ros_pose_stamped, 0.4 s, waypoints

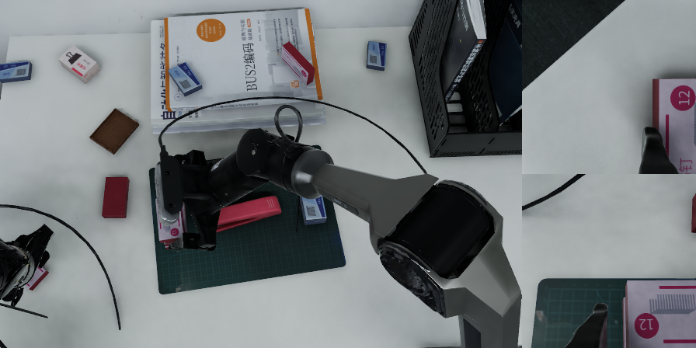R 258 110 69, -7 63 -77, 99 12 0, 94. L 193 352 19, 21 26 -94, 77 -63 0, 36. Camera -3 -10 854, 38 -2 -93, -3 -100 0
right_pose: {position: {x: 0.2577, y: 0.1097, z: 0.0688}, orientation: {x: -0.624, y: -0.704, z: -0.226, w: 0.253}}
right_gripper: {position: 0.0937}
left_pose: {position: {x: 0.1932, y: 0.3523, z: 0.0191}, orientation: {x: -0.890, y: -0.422, z: -0.154, w: 0.075}}
left_gripper: {position: 0.0363}

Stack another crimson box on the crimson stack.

right_pose: {position: {x: 0.2881, y: 0.0849, z: 0.1026}, orientation: {x: -0.697, y: -0.652, z: -0.227, w: 0.194}}
right_gripper: {position: 0.0866}
left_pose: {position: {x: 0.1930, y: 0.3526, z: 0.0190}, orientation: {x: -0.891, y: -0.422, z: -0.154, w: 0.075}}
left_gripper: {position: 0.0305}
